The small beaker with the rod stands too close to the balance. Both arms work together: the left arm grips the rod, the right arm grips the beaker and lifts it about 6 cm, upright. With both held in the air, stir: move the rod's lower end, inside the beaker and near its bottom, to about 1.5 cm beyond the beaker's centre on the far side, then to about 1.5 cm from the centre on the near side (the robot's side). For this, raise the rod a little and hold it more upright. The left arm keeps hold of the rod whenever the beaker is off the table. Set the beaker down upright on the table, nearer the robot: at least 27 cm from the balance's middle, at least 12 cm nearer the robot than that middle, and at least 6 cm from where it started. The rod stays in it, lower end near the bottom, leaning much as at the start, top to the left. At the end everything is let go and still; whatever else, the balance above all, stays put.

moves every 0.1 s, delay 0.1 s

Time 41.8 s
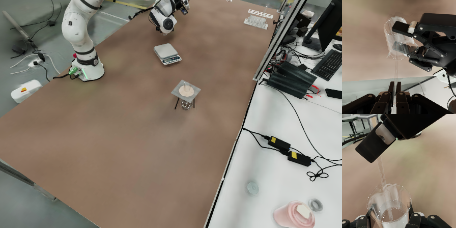C554 R494709617492559580600502509053e442584512 L488685621424557471516473405006e506551707

L499515508486505487494
L500515508487505487494
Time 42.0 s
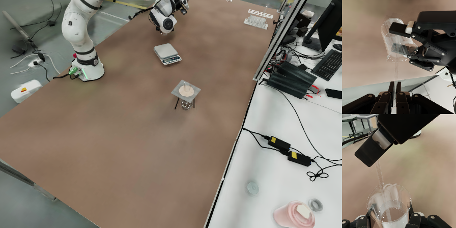C554 R495709617493559580600501508053e442584512 L488687621425559470512467406006e506551707

R499502499 L501513508489503488494
R498502498 L501513508490503488494
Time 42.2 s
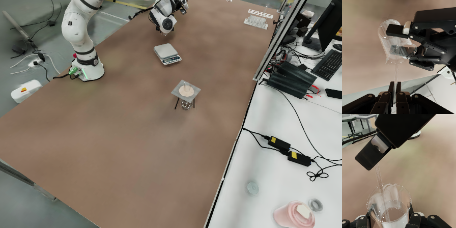C554 R495709618493559581600500508053e443584512 L487688622426560469507461408006e505551707

R498501498 L501513507490503488494
R498500499 L502512507491502489494
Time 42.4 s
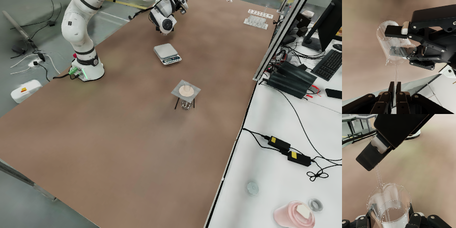C554 R495709618494558581600500508053e443584512 L487689622427560468504457410006e505551707

L503511507493501491494
L503509506495500492494
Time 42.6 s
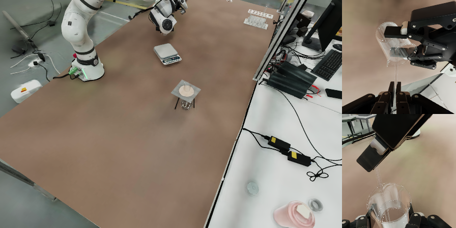C554 R495709617494558581600500508053e443584511 L487690623428561467501454411006e504551707

L504507505496499493494
L503507504497499494494
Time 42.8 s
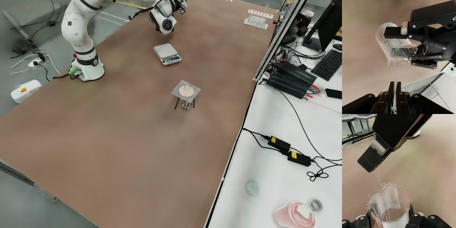C554 R495709617494558581600500508053e443584511 L487691623428561467500452412006e504551707

L503506504498499494494
L503506504498499494494
